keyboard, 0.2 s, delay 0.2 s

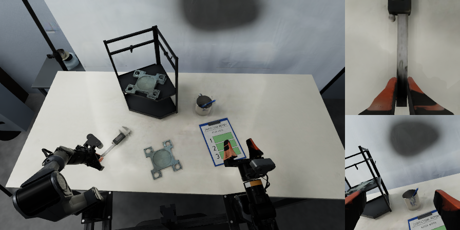R 226 668 285, -17 -6 98, 91 37 18, 100. L -361 893 310, 22 94 28, 78 0 -62, 14. Camera 920, -2 86 52, 100 2 0

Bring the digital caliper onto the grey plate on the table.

L> f1 x14
